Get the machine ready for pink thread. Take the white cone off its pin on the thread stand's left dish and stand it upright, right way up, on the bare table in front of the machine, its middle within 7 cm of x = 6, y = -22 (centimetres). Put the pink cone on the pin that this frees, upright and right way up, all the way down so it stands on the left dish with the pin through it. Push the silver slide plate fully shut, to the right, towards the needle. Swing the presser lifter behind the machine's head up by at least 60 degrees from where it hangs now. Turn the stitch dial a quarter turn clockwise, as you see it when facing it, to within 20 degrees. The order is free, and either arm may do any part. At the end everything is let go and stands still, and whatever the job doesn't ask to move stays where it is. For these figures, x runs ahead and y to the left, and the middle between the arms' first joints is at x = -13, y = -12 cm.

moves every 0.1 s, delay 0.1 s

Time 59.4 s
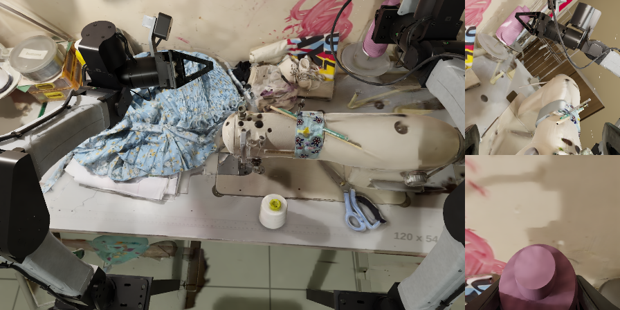C568 R581628386505544590600500495047 L483616347599505513512420441087

R499524501504499500490 L493520485472505494500
R499515503504499500490 L497526483471505494500
R499513503503499500490 L499530482472506495500
R499511503 L500529482474505496500
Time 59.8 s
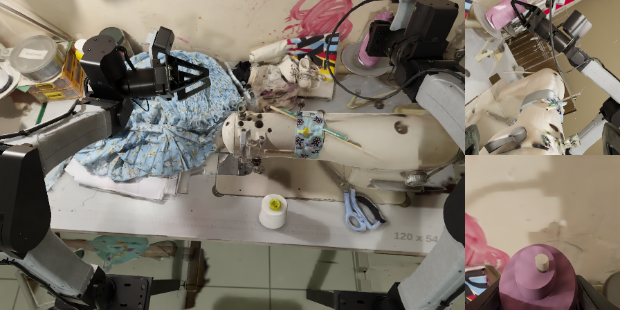C568 R581633385505542591600500495047 L482625343600503509506406466087

R499512502 L502525483478505496500
R499513502 L502520484481505497500
R499514501 L502512488488504497500
R499514501 L501509489490503498500
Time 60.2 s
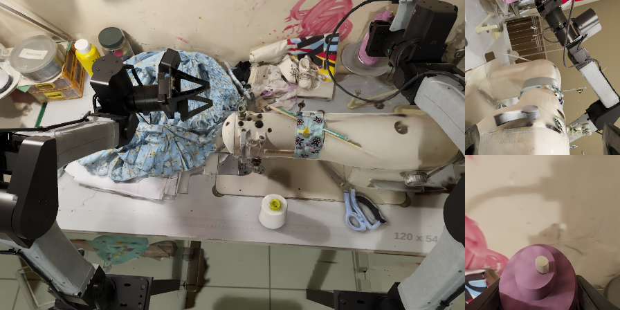C568 R581633385505540592600500495047 L482632340600502505503401487087

R499514501 L502509489492503498500
R499514501 L502510489492503499500
R499514501 L502512490492503499500
R499514501 L502511490492503499500
